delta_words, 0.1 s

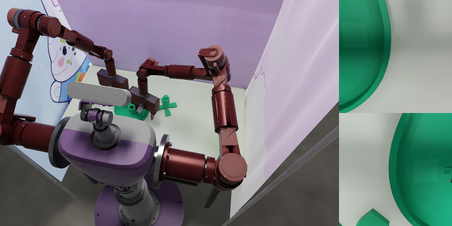R -130 1105 721, -4 100 -5, -86 0 51, 90. L -300 1094 831, -5 100 -7, -90 -1 43, 92. Camera 1152, 0 84 55, 100 0 0

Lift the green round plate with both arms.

R right 0 tipaway 0 open 2 L right 4 down 8 near 4 tipnear 1 cw 4
